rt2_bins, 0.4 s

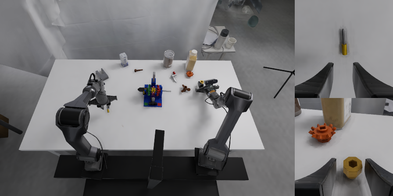R 502 -375 31, 92 16 -35, 17 -99 1, 39. L 292 270 74, 1 -1 -100, 22 -98 1, 23. Camera -173 38 927, 52 -2 -85, -1 -100 2

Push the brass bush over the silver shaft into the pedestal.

0 131 128 126 128 128 129 159 128 128 128 128 128 128 202
